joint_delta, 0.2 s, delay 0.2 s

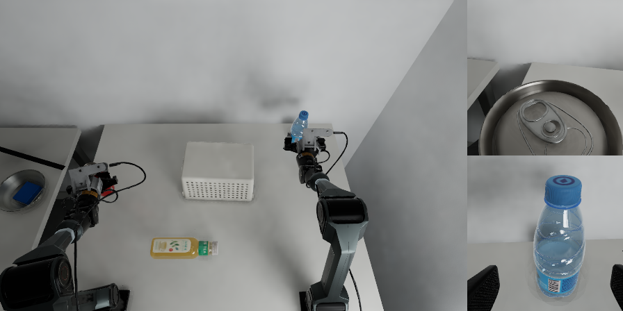R joints 0 116 -65 2 -24 -2, 553 -309 123, 93 -3 -37, -3 -100 2, 93. L joints 14 81 -29 -1 -27 -1, 372 398 156, 90 24 -37, 26 -97 1, 58. Camera -99 -42 959, 56 -1 -83, 0 -100 2

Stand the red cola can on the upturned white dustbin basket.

R500493502500476500501 L321368411381690612459
